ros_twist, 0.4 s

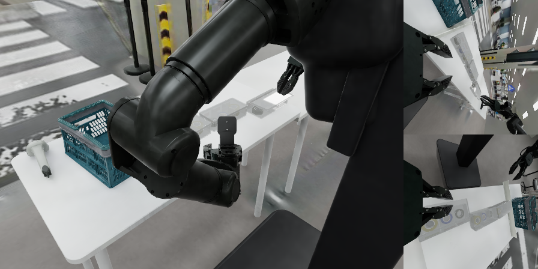R 308 -400 115, 8 58 -81, 97 -22 -5, 16. L 214 96 121, 67 -63 -39, -68 -73 1, 60. Camera -291 667 709, 59 -56 -58, -69 -72 0

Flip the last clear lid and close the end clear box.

right_twist: {linear: {x: -0.026, y: -0.003, z: -0.027}, angular: {x: 1.19, y: 0.23, z: -1.20}}
right_gripper: {position: 0.024}
left_twist: {linear: {x: 0.000, y: 0.000, z: 0.000}, angular: {x: 0.00, y: 0.00, z: 0.00}}
left_gripper: {position: 0.060}
